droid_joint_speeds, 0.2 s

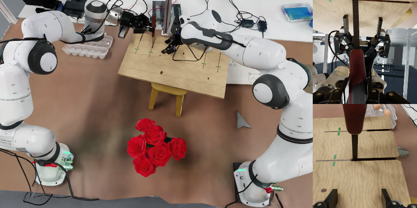R joints 20 34 18 -89 33 146 -71, 620 -6 257, 11 63 -77, 98 -18 0, 71. L joints -5 38 -19 -82 -76 107 -68, 634 64 377, -17 -97 -15, 98 -16 -7, 30. Camera -206 -18 1196, 44 3 -90, 9 -100 2

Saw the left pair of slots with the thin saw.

[0.00, 0.00, 0.00, 0.00, 0.00, 0.00, 0.00, 0.20, 0.03, -0.32, -0.02, -0.12, -0.03, -0.01, 0.05, 1.00]
